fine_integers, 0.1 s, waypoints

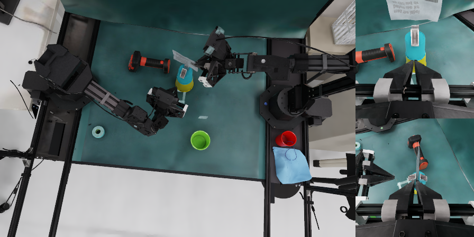R 51 -61 253, 26 71 -66, 94 -35 1, 1. L -12 12 148, 87 -32 -39, -35 -94 -2, 0. Camera -312 -18 949, 23 1 -97, 9 -100 1
5095,-6061,25334,-20452,-14301,-9386,83,-1154,1203,14814,24287,-4564,16232,0

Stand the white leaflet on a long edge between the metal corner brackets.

5473,-5991,25348,-20347,-14449,-9595,0,-1177,1206,14788,24292,-4560,16242,0
